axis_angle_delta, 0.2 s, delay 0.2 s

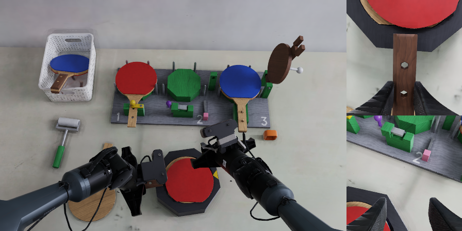R 345 -138 127, 62 28 -74, 39 -92 -2, 45. L 240 49 91, 14 -14 -98, -97 -23 -10, 23. Camera -2 -50 946, 46 2 -89, 4 -100 0

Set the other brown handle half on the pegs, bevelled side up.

right position: -4.0 3.4 0.1; rotation: 0.22 -0.67 0.71 13.9; gripper: 4.6
left position: 0.6 -0.6 1.0; rotation: 0.03 -0.06 -1.00 15.2; gripper: 0.1
